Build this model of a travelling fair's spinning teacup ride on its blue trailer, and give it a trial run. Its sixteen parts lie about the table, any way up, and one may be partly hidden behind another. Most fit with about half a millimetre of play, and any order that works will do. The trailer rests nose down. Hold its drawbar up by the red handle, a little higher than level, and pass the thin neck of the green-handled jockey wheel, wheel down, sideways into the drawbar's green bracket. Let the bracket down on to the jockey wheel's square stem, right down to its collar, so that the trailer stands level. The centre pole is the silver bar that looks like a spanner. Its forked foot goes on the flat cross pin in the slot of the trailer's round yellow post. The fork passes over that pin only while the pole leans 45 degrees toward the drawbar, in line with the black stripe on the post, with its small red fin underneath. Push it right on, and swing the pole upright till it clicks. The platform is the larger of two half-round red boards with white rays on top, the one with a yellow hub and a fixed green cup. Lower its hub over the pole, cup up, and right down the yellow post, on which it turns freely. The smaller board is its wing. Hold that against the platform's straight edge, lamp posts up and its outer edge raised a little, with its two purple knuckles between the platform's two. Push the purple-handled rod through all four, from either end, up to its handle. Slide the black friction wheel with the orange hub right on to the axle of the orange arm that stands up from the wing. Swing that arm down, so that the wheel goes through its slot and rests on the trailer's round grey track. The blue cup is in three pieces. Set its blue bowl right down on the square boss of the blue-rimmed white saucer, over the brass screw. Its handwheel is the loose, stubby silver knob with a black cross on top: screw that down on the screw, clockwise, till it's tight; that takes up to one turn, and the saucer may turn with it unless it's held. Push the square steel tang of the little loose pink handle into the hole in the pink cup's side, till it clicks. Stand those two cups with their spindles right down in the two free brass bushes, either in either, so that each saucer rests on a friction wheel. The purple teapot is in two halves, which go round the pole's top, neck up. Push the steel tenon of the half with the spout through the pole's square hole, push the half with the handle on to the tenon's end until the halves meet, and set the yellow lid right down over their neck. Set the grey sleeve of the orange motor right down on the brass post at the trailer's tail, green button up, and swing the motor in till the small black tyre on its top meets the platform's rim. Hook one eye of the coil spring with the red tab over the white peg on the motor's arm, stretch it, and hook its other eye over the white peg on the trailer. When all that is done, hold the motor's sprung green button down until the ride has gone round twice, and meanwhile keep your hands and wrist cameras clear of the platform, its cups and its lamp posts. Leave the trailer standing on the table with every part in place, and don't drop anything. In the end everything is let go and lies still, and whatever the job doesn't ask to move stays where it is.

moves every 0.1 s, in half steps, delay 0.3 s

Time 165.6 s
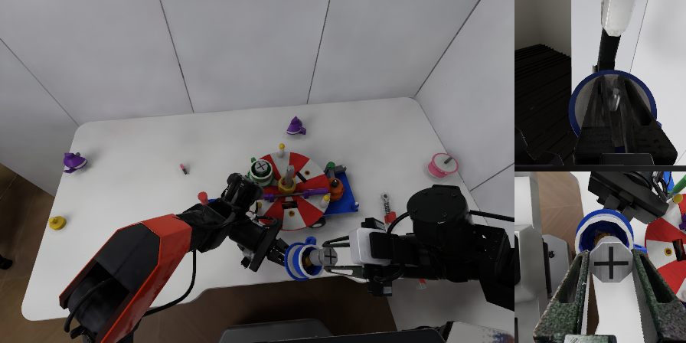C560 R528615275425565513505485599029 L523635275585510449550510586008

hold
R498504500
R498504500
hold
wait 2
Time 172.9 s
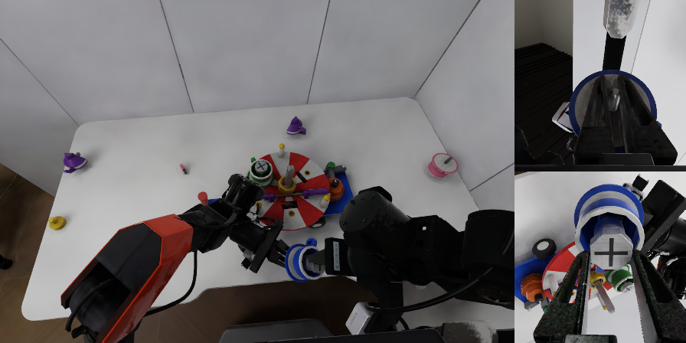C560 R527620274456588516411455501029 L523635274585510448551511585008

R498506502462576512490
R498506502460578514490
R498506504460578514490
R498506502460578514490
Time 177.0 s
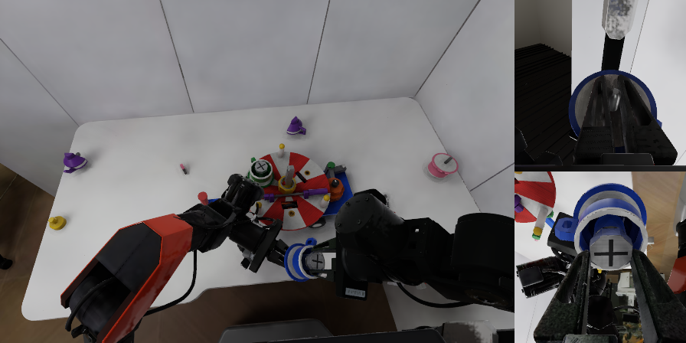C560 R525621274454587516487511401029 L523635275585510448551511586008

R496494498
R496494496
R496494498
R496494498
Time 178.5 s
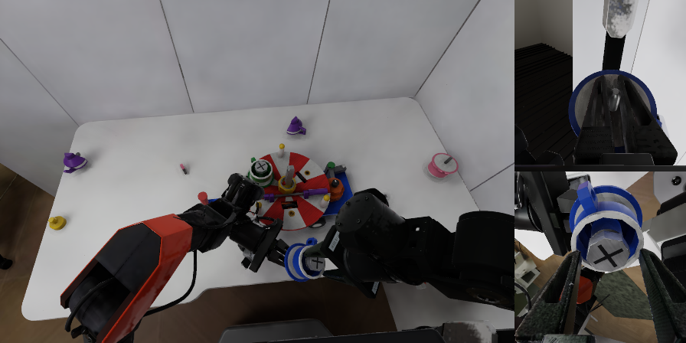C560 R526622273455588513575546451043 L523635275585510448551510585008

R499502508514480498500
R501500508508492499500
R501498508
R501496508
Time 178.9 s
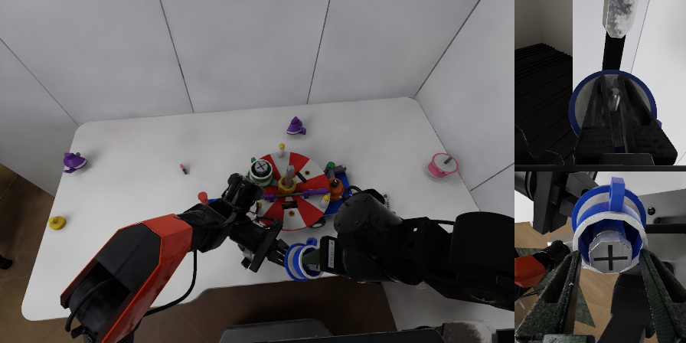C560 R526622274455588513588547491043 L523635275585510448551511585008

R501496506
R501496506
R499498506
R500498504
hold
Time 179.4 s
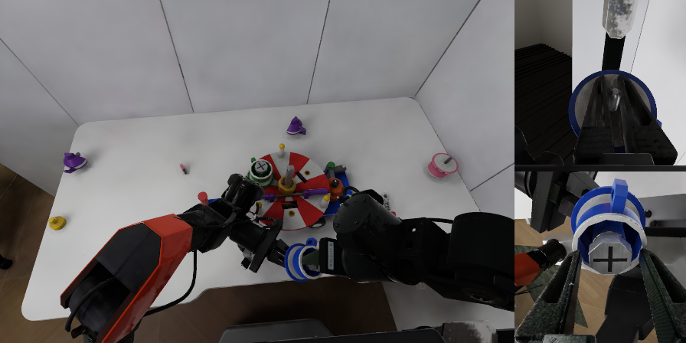C560 R526623274455588514588546494043 L523635275585510448551511585008

hold
R500500500500500500471
R500500500500500500471
R500500500500500500482
R500500500500500500486
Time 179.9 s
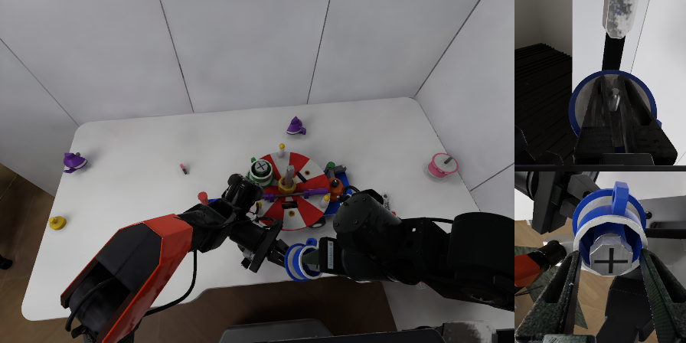C560 R526623274455588514588546494038 L523635274585510448551511585008

R500500500500500500486
R500500500500500500486
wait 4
R500502500494512501490
R500502500488522503490
R500502502477546507490
R500502502467568510490
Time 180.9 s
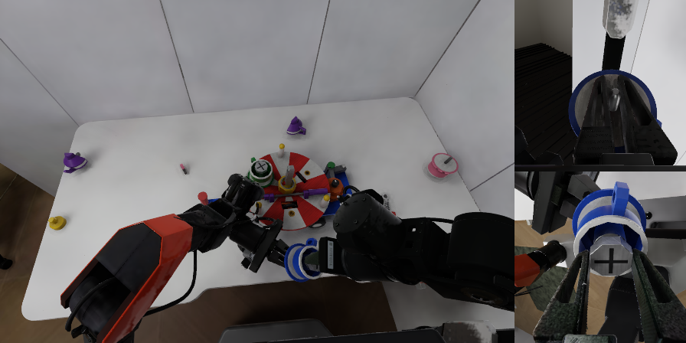C560 R526623274455588514588547492029 L523635274585510448551511585008

R500500504462578512490
R502500504460580514490
R500500500500500500490
R500500500500500500490
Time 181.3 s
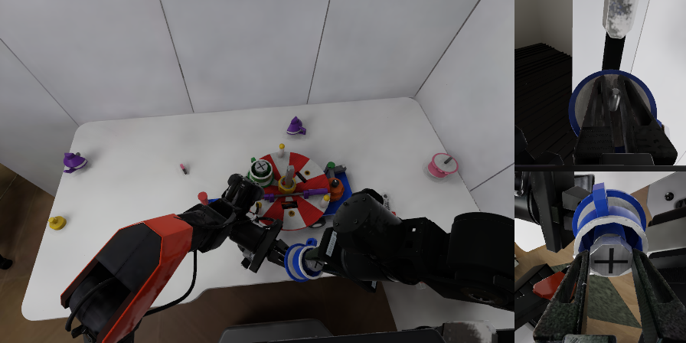C560 R526623274455588515575546452029 L523635274585510448551511585008

R500500500490518503490
R500500500494512501490
hold
hold
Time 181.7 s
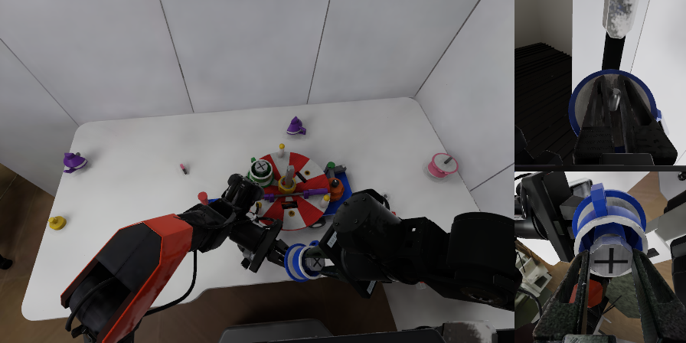C560 R526623274454588515563543435029 L523635274585510448551511585008

R502502500500502500514
R502502500500502500511
R500500500500500500508
hold
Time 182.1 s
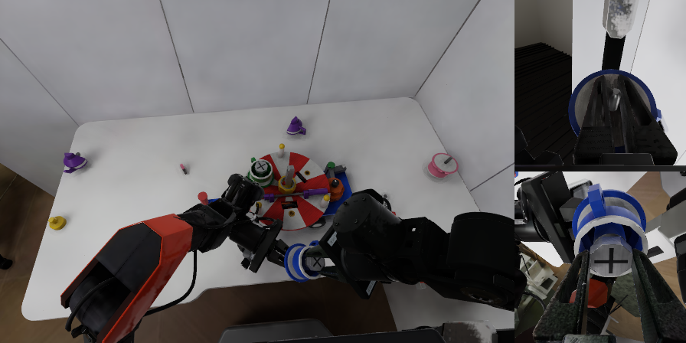C560 R526623274455588515561543433030 L523635274585510448551511585008

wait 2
R504490498
R508480497
R513470495
R517464496
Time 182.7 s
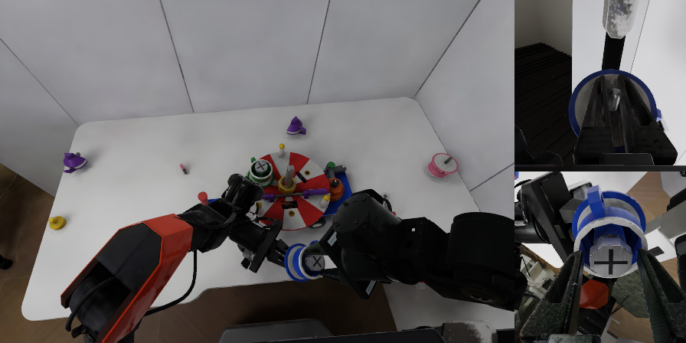C560 R526623274455588515560542432039 L523635274585510448551511585008

R514470498
R508480499
R504492498
R502496498
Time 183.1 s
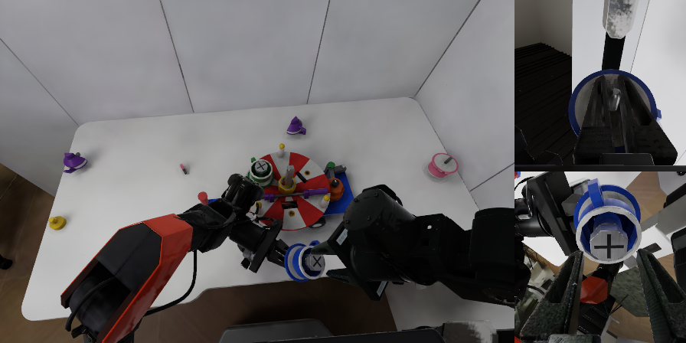C560 R528618274455588515560542432039 L523635274585510448551511585008

hold
hold
R500502496510494497534 L487500494502498500493
R501508494521488494534 L473500491504494500493
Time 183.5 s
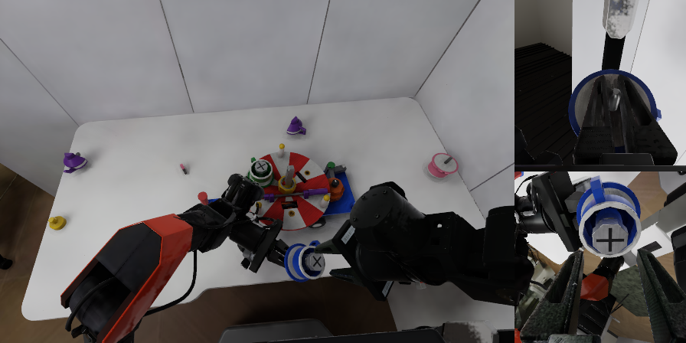C560 R529616273455588515560542432039 L523635274585510448551511585008

R499512488543474491522 L449502474511490505493
R498514486560466487505 L430502464521486508493
R499514478566460487500 L469494486519484508493
R497516475566458487500 L518490514520484504493
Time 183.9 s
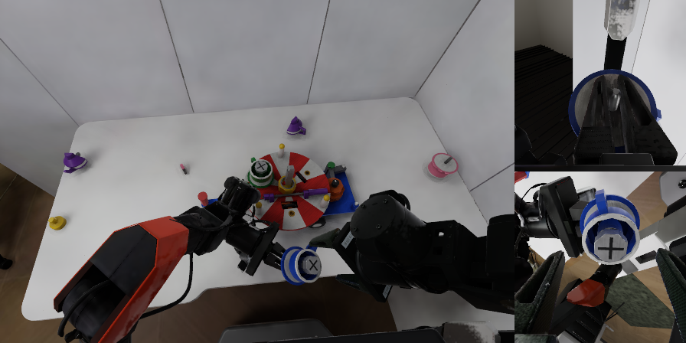C560 R529617274457587523565548441071 L520636273586512450549509587008

R499518476566460487500 L543484525520490498493
R499518478564462487500 L544488517512494497493
R500516480552468488500 L535490512506496497493
R502514482543474491500 L525494509
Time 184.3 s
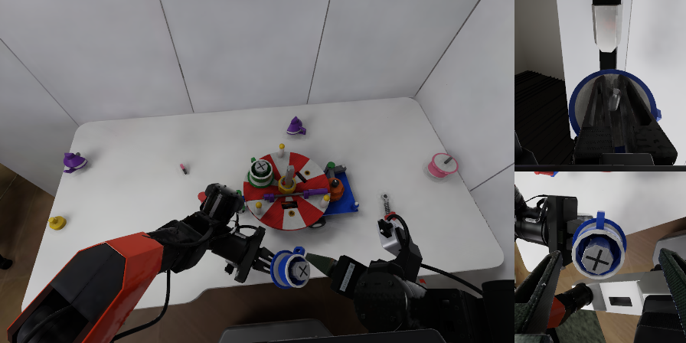C560 R529619273456573551580559485073 L516637273590523462539500592008

R503510488529484493500 L512500503
R503508490517490496500 L506502503
R500502496508494499500 L504502502
hold
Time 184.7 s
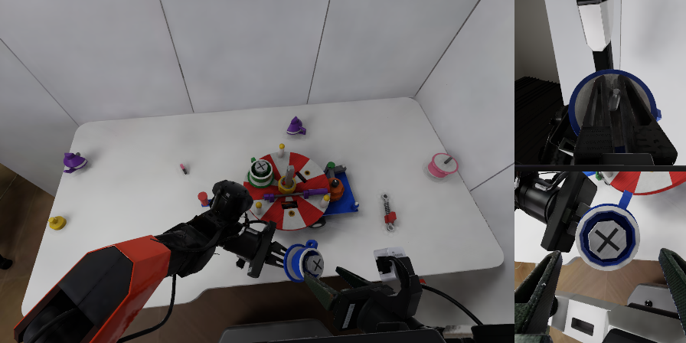C560 R529621270449556565584550521073 L522635275591523466536496593008

hold
hold
hold
hold
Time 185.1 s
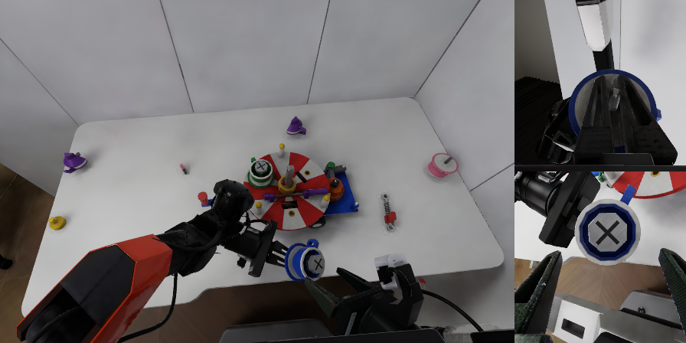C560 R529621269448553567583548527073 L522635276591523466536496593008

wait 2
R495508509
R490514519500502498500
R482524530
R476532537
R478532536
R484528532
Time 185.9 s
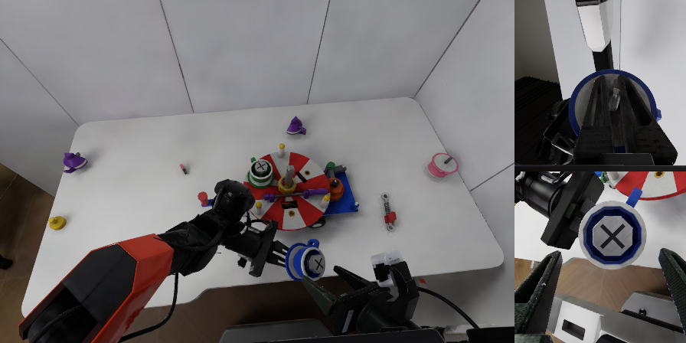C560 R527622271447553566583549528073 L522635276591523466536496593008

R490518521
R494514515
R497508508
R500506504
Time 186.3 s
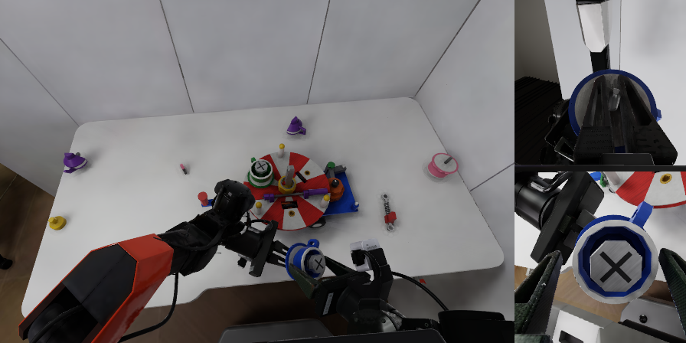C560 R523627276447553567583548528073 L522635276591523466536496593008

R500504502
R500504502
R500504502
R500504502
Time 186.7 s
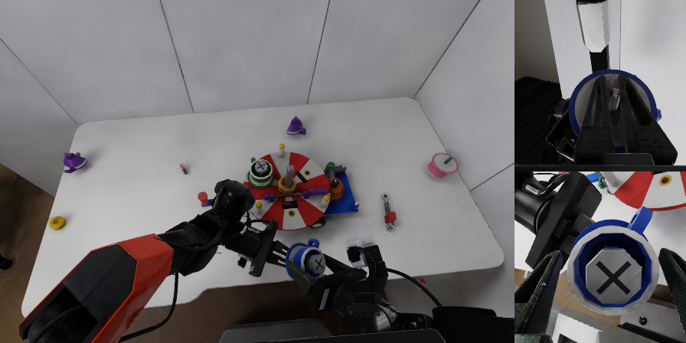C560 R522628277448553567583548527073 L522635276591523466536496593008

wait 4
R500500500500502500468
R500500500500502500468
R500500500500500500480
R500500500500500498486
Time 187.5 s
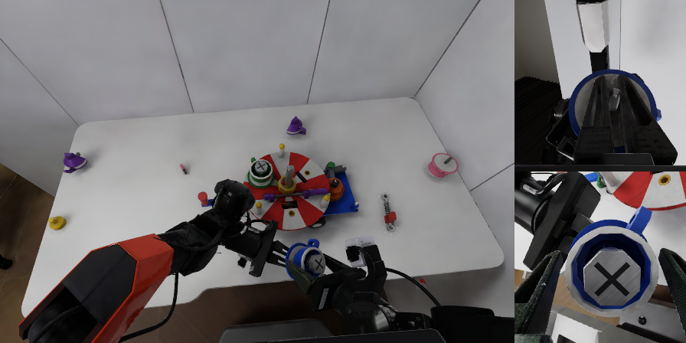C560 R522628278448553567584548527073 L522635276591523466536496593008

R500500500500500500486
R500502500500500498486
R500500500
hold
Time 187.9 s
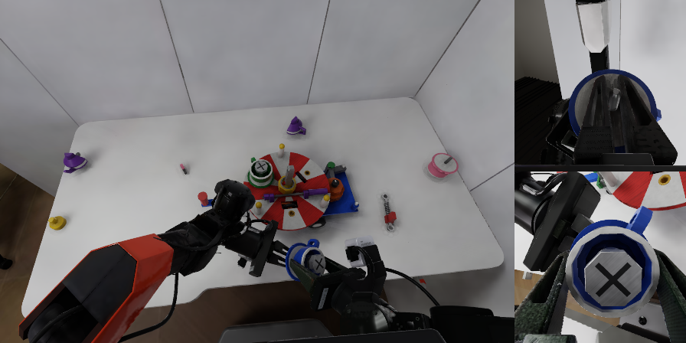C560 R522628278448553567584548527056 L522635276591523466536496593008

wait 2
L500502500500498500514
L500502504498498500511
L483496508500500500508
R498492500 L468492512
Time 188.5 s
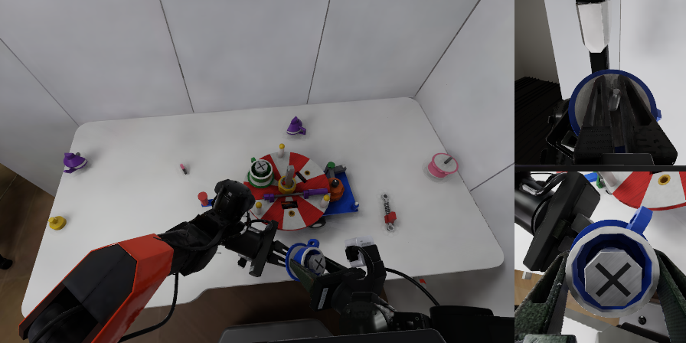C560 R522628278449553567584547526056 L522635276591523466536496593009

R498492500 L451488525
R498492500 L442484530
R498494500 L453490527498494502500
L467496522498494502500
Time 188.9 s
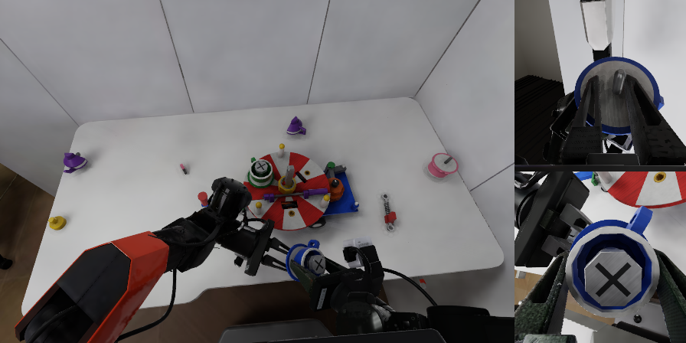C560 R523630278450555567585545526056 L519634276590522464538496592018

L484500514
L493502509
L498504504
L498506502
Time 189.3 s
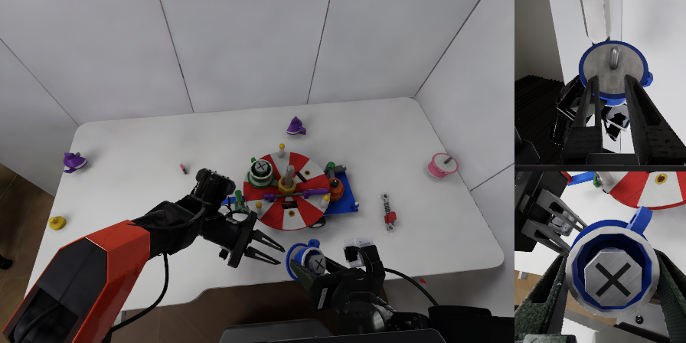C560 R523629278450554567585546526056 L512632279591522465537495593018

L498506502
L498506502
L500506502
L500504502
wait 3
R509484493 L485498508511496495500
R516466484500498498490 L470494515523494491500
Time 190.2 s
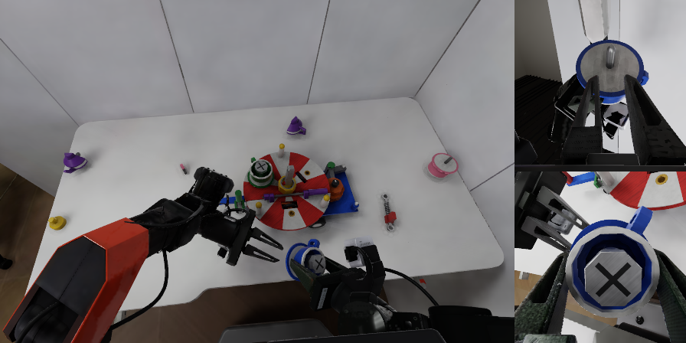C560 R523629278449554567585546526056 L511632280591522465536495593018

R539430474498496496490 L441486523548486485500
R558404468499496494490 L420478529567482481500
R540428481 L441478521544486487500
R511468491 L473482511515492496500
R500504496 L494490501
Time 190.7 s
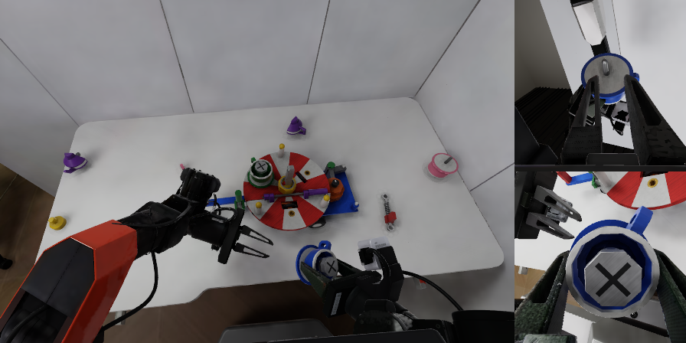C560 R528621275451556567586543527056 L505632283594522474532472591018

R500510496 L500494498
R500508498 L500496498
R502508498 L500496498
R502506500
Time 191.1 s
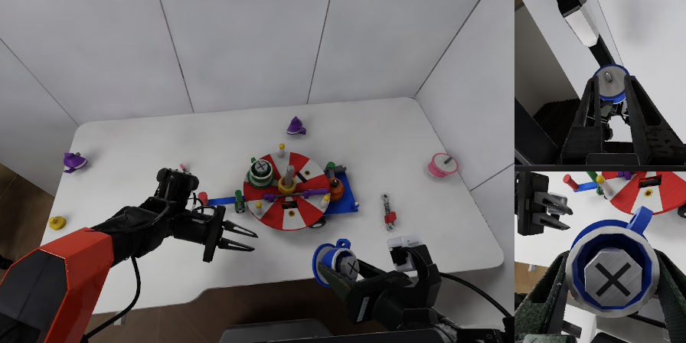C560 R532613273450555567585545527056 L499631285596522482526460588018

hold
hold
hold
hold
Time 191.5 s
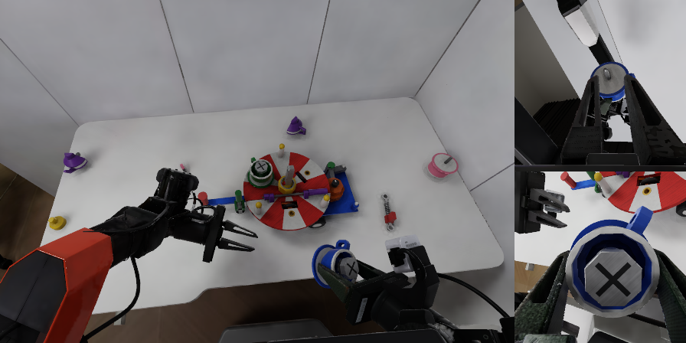C560 R532614273450556566586544527056 L499630285596522482526460588018

R501498512501496488490 L491498505512498503500
R503496523503492476490 L481498508523496509500
R510486550501482460490 L460492512546494517500
R519482567496472445490 L446486512565494526500
R523476595494472449490 L436480513573494529500
R520476609491470457490 L434476511575496529500
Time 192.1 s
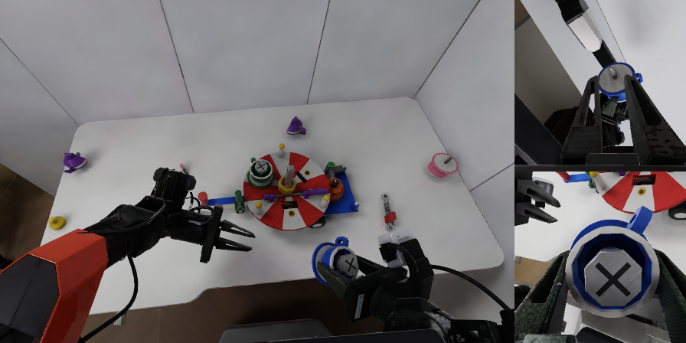C560 R532615275453562563588531535056 L497631285595528485528450582018

R512486626495476473490 L432476510575494529500
R502492637499484488490 L432474510577494527500
R508500638505488494490 L433474508579494527500
R516502637506488497490 L432474510579494527500
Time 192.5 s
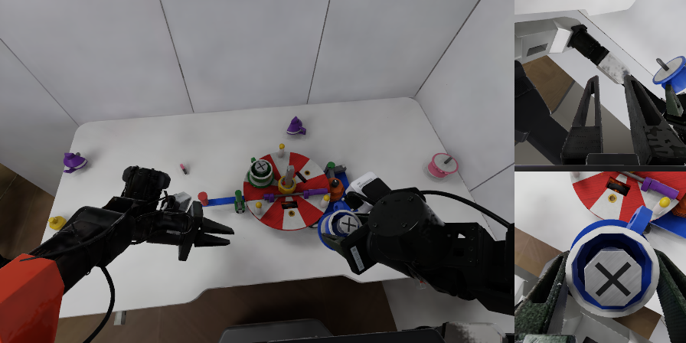C560 R535612291463579549582503558056 L486629288587549505540423550018

R529504634508488499490 L433472508579494527500
R537506631510488501490 L431474508579492527500
R525536616502488498490 L431474508579492527500
R507562599496490496490 L431474506579492527500
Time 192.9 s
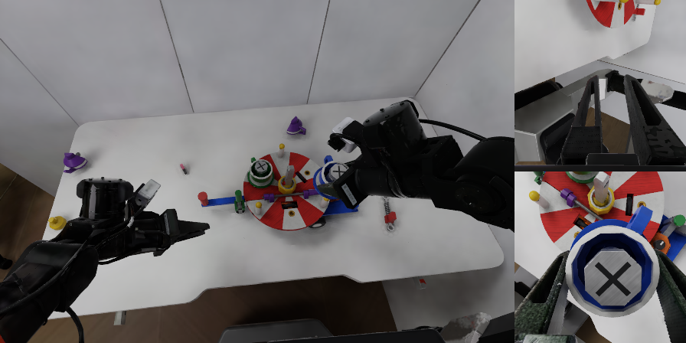C560 R536612315461580545573497569056 L473626291577555534556417506018

R479592564487490492490 L429476508579492527500
R460604536483490492490 L429478508579492527500
R462592516485492494490 L429482508575490527500
R467574506490494497490 L431488508569488526500
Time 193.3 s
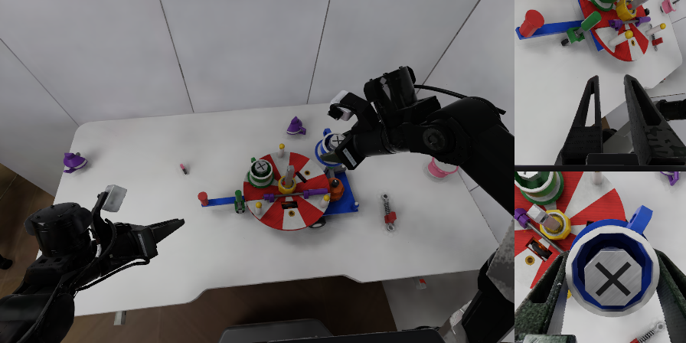C560 R539621335459581542566495575056 L461622293567542562570438466018

R482548502494496497490 L437492507558490523500
R488532499 L445498506548492518500
R494512501 L457504507533492512500
R496500500 L465512508519492508500
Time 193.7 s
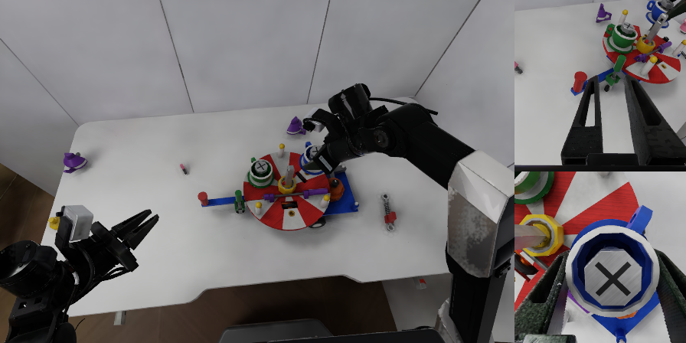C560 R534638339462587532563500578056 L450617294560516578579477444018

R496494502 L477510505511496505500
R496494500 L483510504506498503500
R496494500 L490508503
R498496500 L494506503
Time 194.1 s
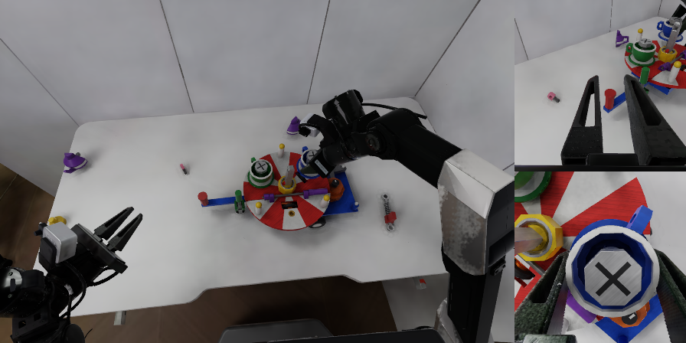C560 R533641339462587530563500578056 L444616294557501582582499443018

L498504502
L498504502
L498502502
hold
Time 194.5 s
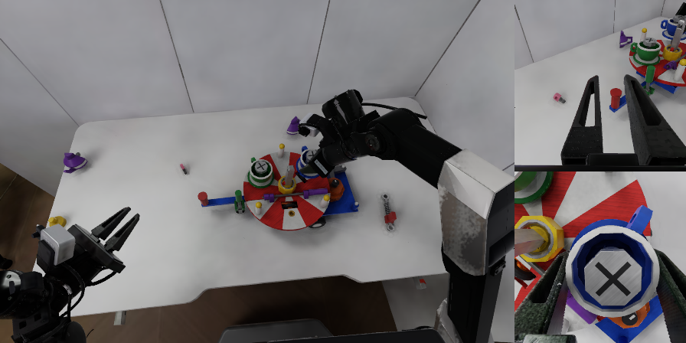C560 R533641339462587531562500578056 L443617294557500582582501443018

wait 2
R502504502
R503506506498502502490
R504512504
R502516502
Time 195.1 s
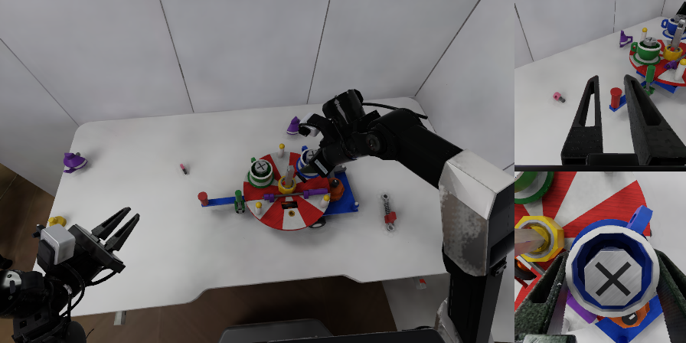C560 R532641339461587531562500578056 L442617295556501583583500444018

R500516500
R500516498
R500516498
R500516498
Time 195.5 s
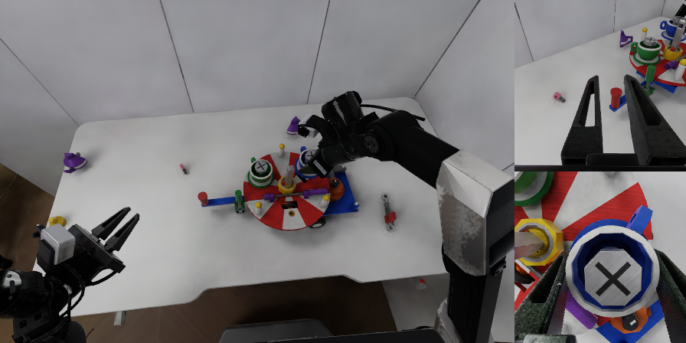C560 R532642339461587531562500578056 L442617295556501583583500444018

R502518496
R502518498
R502514500
R500512500
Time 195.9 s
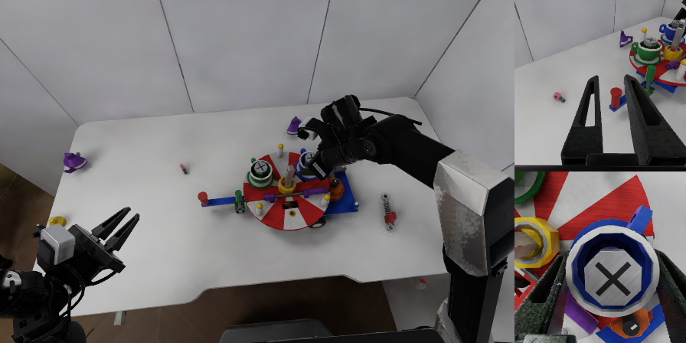C560 R532645339461587531563500578056 L442617295556501583583500444018

R500514500
R500514500
R500508498
R502504498
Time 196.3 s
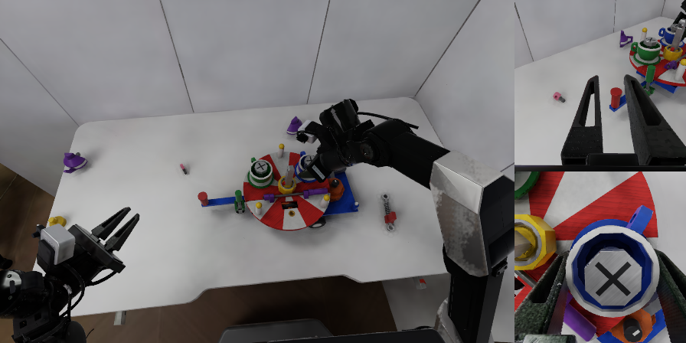C560 R532647339461587531563500578056 L442617295556501583583500444018

hold
hold
R500502500498500500514
R500502500498500500511
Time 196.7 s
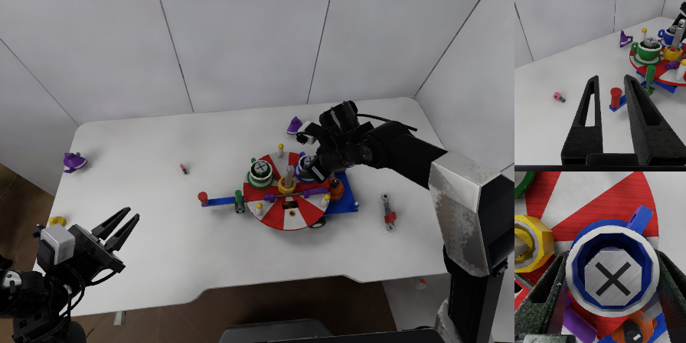C560 R532648340461587531563500578056 L442617295556501583583500444018

R502504498498500500508
R502506498
hold
hold
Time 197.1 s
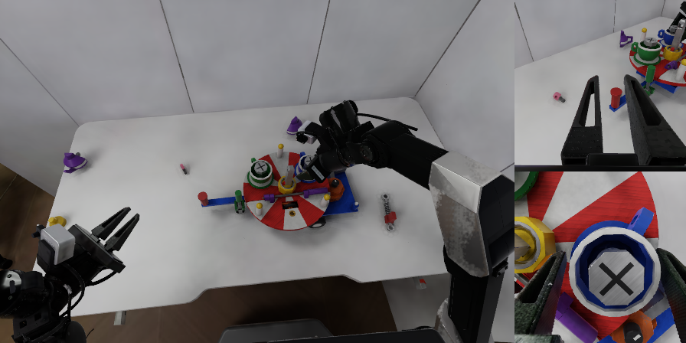C560 R532648340460586531563500578066 L442617295556501583583500444018

R508492497
R515480494
R521458488
R528436485
R526434485
R521444488
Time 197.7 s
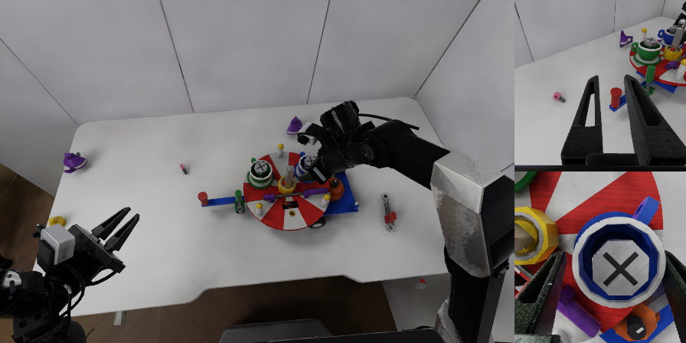C560 R533647338461588529562502578066 L442617295556501583583500444018

R515464494
R510476497
R506488499
R502494500
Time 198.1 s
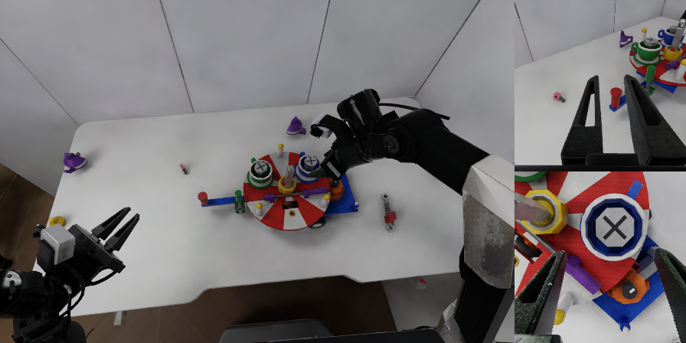C560 R538636335461587530563502578066 L442617295556501583583500444018

R502496500
R502496500
R502496500
R502496502
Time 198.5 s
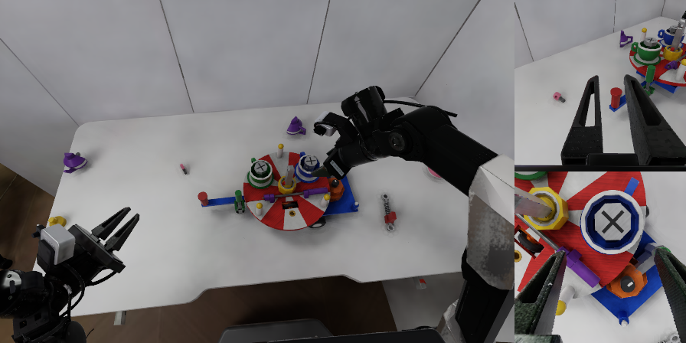C560 R539635334461587530563502578066 L442617295556501583583500444018

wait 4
R520504502504506500460 L501502512494494499508
R541508507506514501460 L501504522490488497508
R588516508512528503471 L509514547476478499505
R620522510517536506491 L515526566464470500500
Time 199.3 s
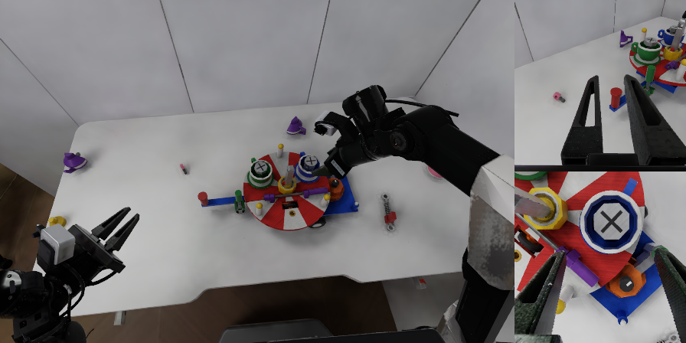C560 R539635335460587531563501578060 L442617295555501583583499445019

R642526506519542506500 L529534578454468501500
R644526505519544508500 L536540587450466500500
R644528505519544508500 L542552591446464500500
R644530505519544508500 L543564596442462499500
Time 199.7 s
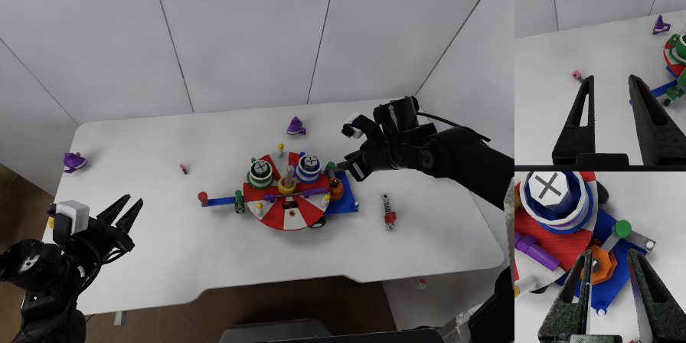C560 R556637337464581546575496566025 L439622306534519592594489468025

R642530504519544508500 L543584598442464499500
R642530504519544506500 L539600599441464501500
R642530504519544506500 L533616594439462501500
R642530504519544508500 L530624592441462503500
